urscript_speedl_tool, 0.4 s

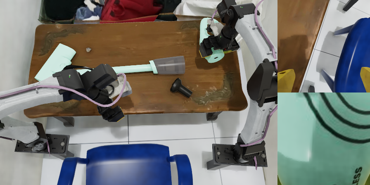R 307 873 534, -12 99 -1, 96 11 27, 84. L -84 848 300, 48 88 -1, 38 -21 -90, 85. Camera 1015, 0 92 38, 100 0 0

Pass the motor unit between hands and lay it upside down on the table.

speedl(in_tool([0.008, 0.025, 0.092, -0.07, -0.03, 0.01]), a=5) # right
rq_move(140) # right
speedl(in_tool([-0.025, 0.024, 0.007, 0.17, -0.17, 0.18]), a=5) # left
rq_move(25) # left
